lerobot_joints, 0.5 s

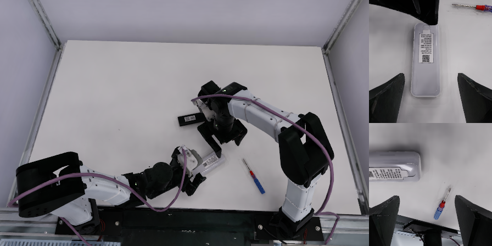R joints 38 107 81 -65 0 2, 241 -121 67, -1 -1 -100, 58 -82 1, 75. L joints -70 85 19 46 -14 -5, 164 -23 63, 55 -77 -33, -82 -58 -1, 71. Camera -163 6 945, 49 1 -87, 2 -100 0
{"right_j1.pos": 37.6, "right_j2.pos": 107.2, "right_j3.pos": 81.1, "right_j4.pos": -64.8, "right_j5.pos": 0.4, "right_j6.pos": 2.3, "right_grip.pos": 82, "left_j1.pos": -70.1, "left_j2.pos": 84.6, "left_j3.pos": 19.4, "left_j4.pos": 45.8, "left_j5.pos": -14.0, "left_j6.pos": -5.1, "left_grip.pos": 77}

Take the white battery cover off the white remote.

{"right_j1.pos": 37.6, "right_j2.pos": 107.2, "right_j3.pos": 81.1, "right_j4.pos": -64.8, "right_j5.pos": 0.4, "right_j6.pos": 2.2, "right_grip.pos": 82, "left_j1.pos": -67.8, "left_j2.pos": 92.8, "left_j3.pos": 18.0, "left_j4.pos": 56.0, "left_j5.pos": -11.5, "left_j6.pos": -4.2, "left_grip.pos": 77}
